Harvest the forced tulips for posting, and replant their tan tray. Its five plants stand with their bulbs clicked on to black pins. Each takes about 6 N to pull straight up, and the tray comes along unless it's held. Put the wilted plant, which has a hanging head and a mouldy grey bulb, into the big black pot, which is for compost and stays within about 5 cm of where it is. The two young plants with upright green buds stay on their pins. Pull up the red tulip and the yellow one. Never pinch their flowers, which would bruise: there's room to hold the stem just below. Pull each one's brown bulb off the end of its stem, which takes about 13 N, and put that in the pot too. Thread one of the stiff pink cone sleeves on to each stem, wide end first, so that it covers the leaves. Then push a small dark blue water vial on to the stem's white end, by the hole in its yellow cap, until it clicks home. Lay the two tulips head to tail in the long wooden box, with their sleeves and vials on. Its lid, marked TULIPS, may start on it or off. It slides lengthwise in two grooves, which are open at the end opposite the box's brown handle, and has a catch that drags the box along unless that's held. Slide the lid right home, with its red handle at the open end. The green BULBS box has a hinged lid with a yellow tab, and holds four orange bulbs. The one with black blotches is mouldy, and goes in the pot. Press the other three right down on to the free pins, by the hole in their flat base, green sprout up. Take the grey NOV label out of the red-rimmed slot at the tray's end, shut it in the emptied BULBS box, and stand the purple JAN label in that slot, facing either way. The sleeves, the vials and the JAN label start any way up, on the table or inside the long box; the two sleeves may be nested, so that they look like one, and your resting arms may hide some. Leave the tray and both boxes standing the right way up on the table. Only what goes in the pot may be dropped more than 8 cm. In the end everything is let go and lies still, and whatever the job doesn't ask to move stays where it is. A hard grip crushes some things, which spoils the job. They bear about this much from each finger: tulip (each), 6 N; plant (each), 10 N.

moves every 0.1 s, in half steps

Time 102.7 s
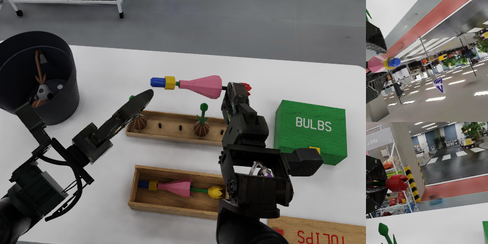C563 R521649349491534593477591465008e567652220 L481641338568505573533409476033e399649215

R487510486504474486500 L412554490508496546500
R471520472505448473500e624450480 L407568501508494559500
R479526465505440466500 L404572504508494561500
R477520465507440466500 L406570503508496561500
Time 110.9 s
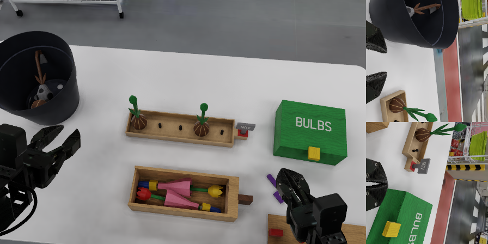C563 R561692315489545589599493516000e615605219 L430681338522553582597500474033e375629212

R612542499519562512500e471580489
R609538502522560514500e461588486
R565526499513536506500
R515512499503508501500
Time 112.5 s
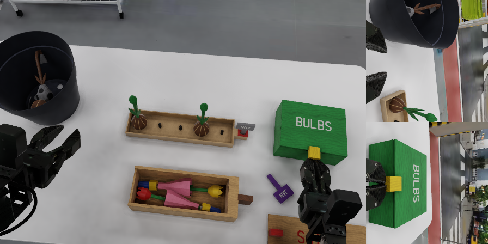C563 R578695325516535592599500483000e610617221 L430681338522553582597500474033e375629212

R501422516
R503414522
R503418527
R506420536
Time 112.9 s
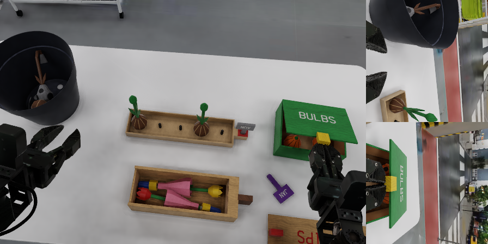C563 R579678330516535592599500483000e615606220 L430681338522553582597500474033e375629212

R507424544
R508428554
R508434559
R509444563
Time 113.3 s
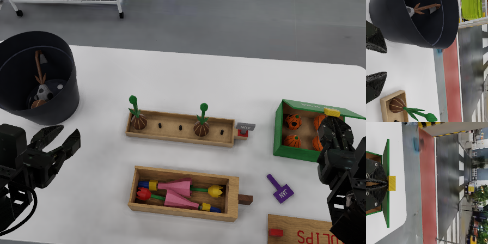C563 R581667339516535592599500483000e617600222 L430681338522553582597500474033e375629212

R510454564
R508470546e495512510
R506478549e492520513
R509486556
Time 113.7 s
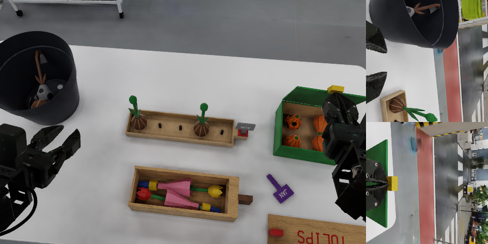C563 R583660351516535592599500483000e616602225 L430681338522553582597500474033e375629212

R507484551
R507488544
R506498540
R505498539
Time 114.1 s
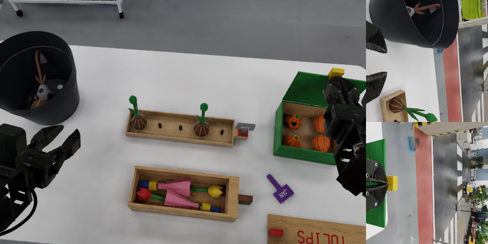C563 R585658360516534593599500483000e614605229 L430681338522553582597500474033e375629212

R504498530
R502498518
R501500515
R499504515
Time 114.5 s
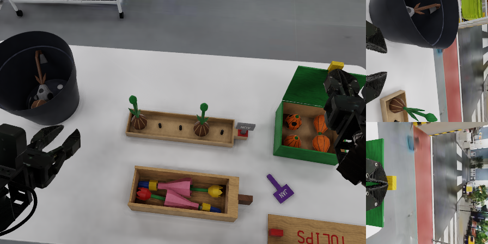C563 R585657364516534593599500483000e613606232 L430681338522553582597500474033e375629212

R499504515
R500504513
R500502513
R500502513
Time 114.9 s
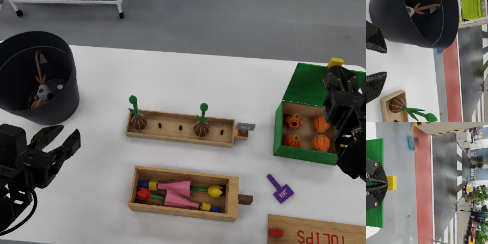C563 R586658367516534593599500483000e612607234 L430681338522553582597500474033e375629212

R500502513
R498502507
hold
hold
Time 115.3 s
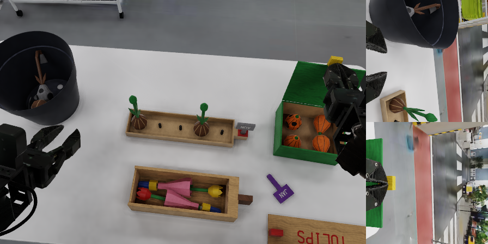C563 R586658368516534593599500483000e612608234 L430681338522553582597500474033e375629212

hold
hold
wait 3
R493494462497498499500
R487486426495496498500
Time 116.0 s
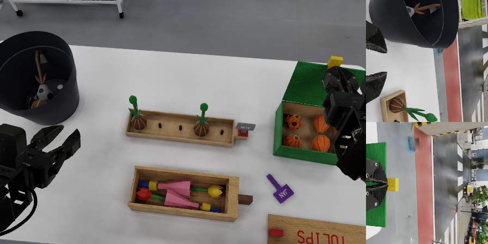C563 R585657364515535592599500484000e613606232 L430681338522553582597500474033e375629212

R484538429473476497500
R481594445454456495500
R496606457451452492540
R500604462451452492540
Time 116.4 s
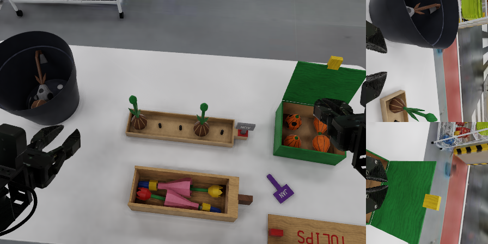C563 R580676351489563577598496517016e616599230 L430681338522553582597500474033e375629212

R496604465451452492540
R493604467452452491526
R499558484473474495515e480530539
R503514501493496498507e491518510
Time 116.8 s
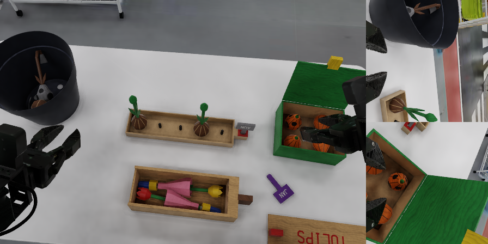C563 R579692346475581553591500542049e612603238 L430681338522553582597500474033e375629212

hold
hold
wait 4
R488510519507500502500
R475518538512500504500
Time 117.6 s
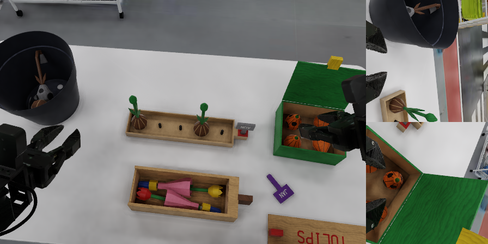C563 R577692349475579556591499542051e611605239 L430681338522553582597500474033e375629212

R472530535510500505500
R479534526508500504500
R488526515
R494524506
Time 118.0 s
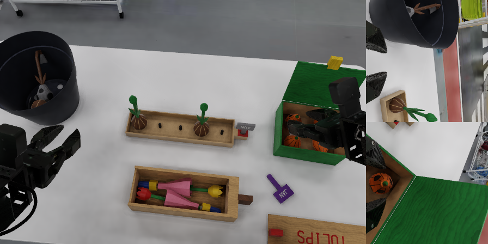C563 R574698354473576560591499542051e608610242 L430681338522553582597500474033e375629212

R498524505
R496526501
R496520501
R498514501
